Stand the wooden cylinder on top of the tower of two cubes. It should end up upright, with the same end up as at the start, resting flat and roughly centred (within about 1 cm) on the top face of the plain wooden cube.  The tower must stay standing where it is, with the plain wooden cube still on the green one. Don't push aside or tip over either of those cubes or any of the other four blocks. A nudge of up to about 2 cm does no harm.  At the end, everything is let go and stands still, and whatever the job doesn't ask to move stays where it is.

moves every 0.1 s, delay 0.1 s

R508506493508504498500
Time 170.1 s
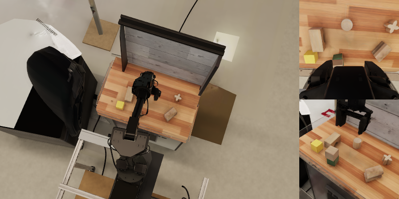C576 R501795328505599489404508528056

R517510485517507495500
R524512478524512493500
R526512477530515492500
R524511476525513493500
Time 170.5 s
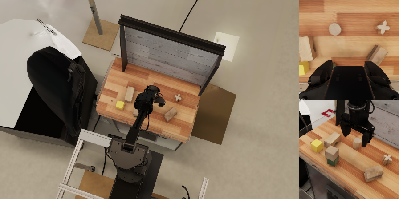C576 R507801323512598515409505540056

R521510477519510494500
R513505487511505496500
R505501494502503499500
R502497500
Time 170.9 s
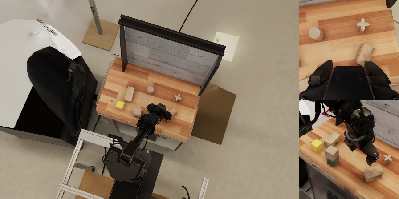C576 R513806316520592534414499552056

R502497501
R501498500
R501498500
R501498501
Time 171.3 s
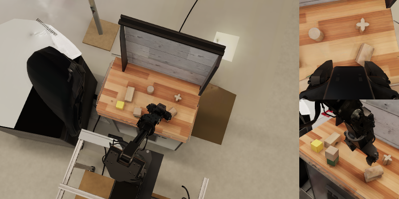C576 R513806316520592535415499552056

hold
hold
R493510511496496502500
R486519522492493504500
R480526527488490505500
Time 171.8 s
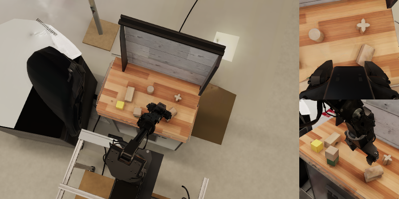C576 R513807318519592533414499551056

R478527527487489505500
R486518516492493503500
R494508505497497501500
R498502500
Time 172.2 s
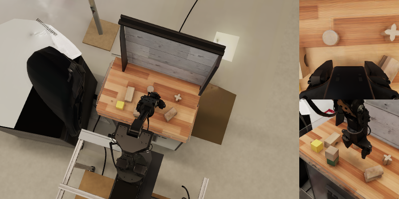C576 R507815326511597523409501542056

hold
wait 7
R496503510
R492506520
R489509525
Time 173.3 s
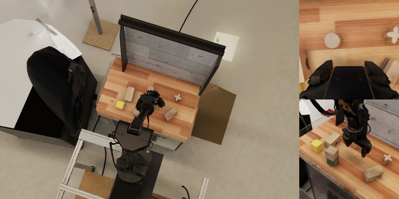C576 R506816331512597523410501543056

R489511526
R494512521
R499513515
R502510510
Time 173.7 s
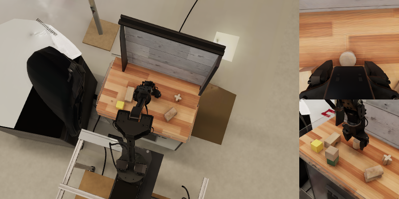C576 R503819339511597523409501542056

R503508508
R502504505
R501502501
hold
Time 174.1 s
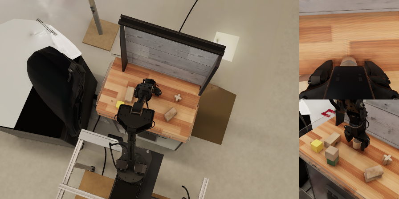C576 R504822341511597521409501542056

hold
hold
R500500501501500500460
R500500501501500500460
R501500500500500500474
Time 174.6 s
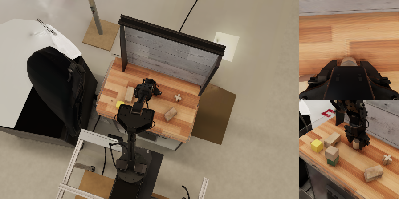C576 R504822341511597522409501542028

R501499500500500500488
R500500500500500500488
R500500500500500501488
R493488490500498500490
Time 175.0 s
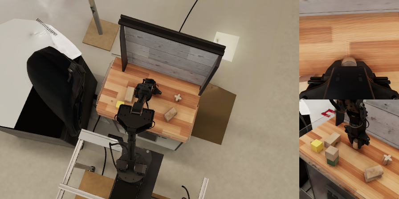C576 R504822341511597522409501541028

R485478479500497500490
R470464471501489500490
R459456466501481500490
R462461471501482500490
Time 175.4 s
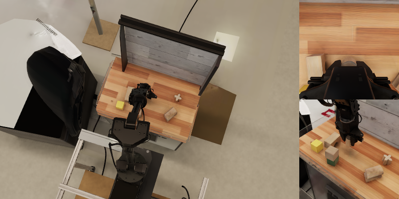C576 R495810331508597523404502527028

R470468477501487501490
R483483487501493501490
R494494496
R498499498
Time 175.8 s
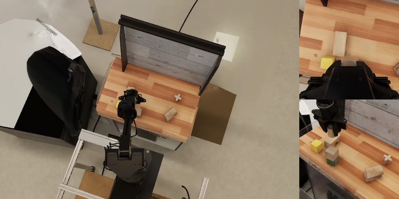C576 R488802325505596526401501517028

R498500498
R499500498
R499501498
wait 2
R505502490
